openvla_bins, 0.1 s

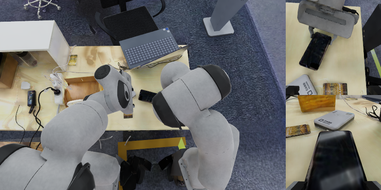R 92 26 1106, -71 7 70, 27 -89 36, 61. L -55 12 929, 34 35 87, 8 91 -40, 77. Camera 1057, 0 -40 -92

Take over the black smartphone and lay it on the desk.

128 128 128 128 128 128 176 128 128 128 128 128 128 255
